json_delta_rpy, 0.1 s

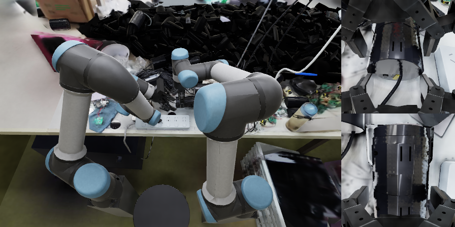R 481 -18 42, -22 -9 -97, -97 -10 22, 81. L 469 24 23, 1 -77 -64, -98 -13 14, 62. Camera -148 14 987, 50 2 -87, 7 -100 2

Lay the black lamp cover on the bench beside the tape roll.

{"right": {"grip": 0.92}, "left": {"grip": 0.61}}
